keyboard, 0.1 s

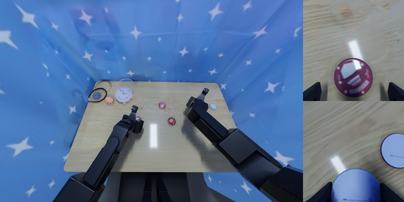R 293 565 300, 32 82 48, 83 1 -56, 48. L -90 567 189, 19 82 54, 94 0 -33, 71. Base. Camera 613, 1 87 50, 100 -1 0

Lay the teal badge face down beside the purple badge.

R> d1 f2 w3 x43 L> f3 w1
